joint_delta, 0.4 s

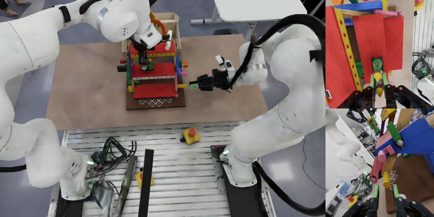R joints 7 -1 -14 -159 78 93 -126, 316 -194 120, -4 99 -14, 87 -4 -50, 32. L joints -70 -8 22 -115 4 109 44, 361 31 253, -1 1 -100, -100 2 1, 16. Camera -193 -21 939, 43 -2 -90, -7 -100 -1

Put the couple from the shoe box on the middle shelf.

R500500500500500500500499 L500504501487499517501484
